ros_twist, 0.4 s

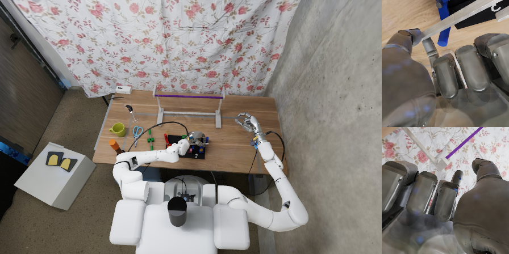R 508 -300 368, 40 86 -31, -89 44 8, 21, tips -59 -145 235, -56 -174 235, -29 -143 139, -8 -144 135, 11 -149 126. L 446 -116 117, -13 -44 -89, 98 6 -17, 2, tips -56 160 215, -58 172 217, -33 154 124, -12 156 120, 8 162 113. Camera -193 -43 1420, 51 2 -86, 5 -100 0

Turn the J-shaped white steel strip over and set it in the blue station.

right_twist: {linear: {x: -0.037, y: -0.037, z: -0.044}, angular: {x: 0.26, y: 0.40, z: -0.20}}
right_gripper: {position: 0.024}
right_thumb: {thumb_x: 0.000, thumb_y: 0.000, thumb_z: 0.000}
right_index: {index_x: 0.000, index_y: 0.000, index_z: 0.000}
right_middle: {middle_x: 0.000, middle_y: 0.000, middle_z: 0.000}
right_ring: {ring_x: 0.000, ring_y: 0.000, ring_z: 0.000}
right_little: {little_x: 0.000, little_y: 0.000, little_z: 0.000}
left_twist: {linear: {x: 0.002, y: -0.022, z: -0.069}, angular: {x: 0.32, y: -0.57, z: -0.05}}
left_gripper: {position: 0.000}
left_thumb: {thumb_x: 0.000, thumb_y: 0.000, thumb_z: 0.000}
left_index: {index_x: 0.000, index_y: 0.000, index_z: 0.000}
left_middle: {middle_x: 0.000, middle_y: 0.000, middle_z: 0.000}
left_ring: {ring_x: 0.000, ring_y: 0.000, ring_z: 0.000}
left_little: {little_x: 0.000, little_y: 0.000, little_z: 0.000}
